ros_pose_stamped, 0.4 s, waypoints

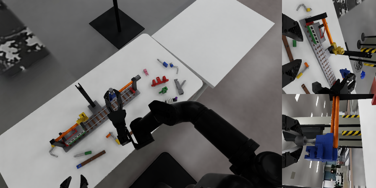R 610 -131 222, 89 -46 2, 46 89 0, 21. L 394 227 270, 67 -49 -56, -59 -81 1, 38. Camera 242 6 1053, 28 -27 -92, -69 -72 0
right_pose: {position: {x: 0.6104, y: -0.1310, z: 0.2225}, orientation: {x: 0.165, y: 0.682, z: -0.166, w: 0.693}}
right_gripper: {position: 0.0213}
left_pose: {position: {x: 0.3942, y: 0.2274, z: 0.2698}, orientation: {x: 0.841, y: -0.272, z: 0.444, w: 0.147}}
left_gripper: {position: 0.0380}

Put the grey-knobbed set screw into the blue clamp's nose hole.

right_pose: {position: {x: 0.6116, y: -0.1300, z: 0.2224}, orientation: {x: 0.165, y: 0.681, z: -0.167, w: 0.693}}
right_gripper: {position: 0.0384}
left_pose: {position: {x: 0.3944, y: 0.2273, z: 0.2700}, orientation: {x: 0.841, y: -0.271, z: 0.444, w: 0.146}}
left_gripper: {position: 0.0382}
